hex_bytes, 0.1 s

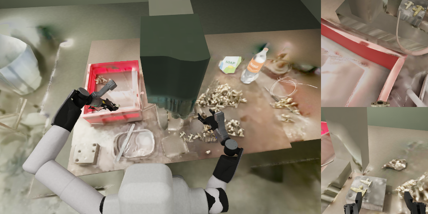R 261 912 465, -33 28 90, 94 -2 35, 70. L -301 916 520, 40 87 29, 59 0 -81, 26. Camera 1134, -1 87 49, 100 1 0

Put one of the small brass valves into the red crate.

8008008008008008000008326FA8AD85D7E374BFFF
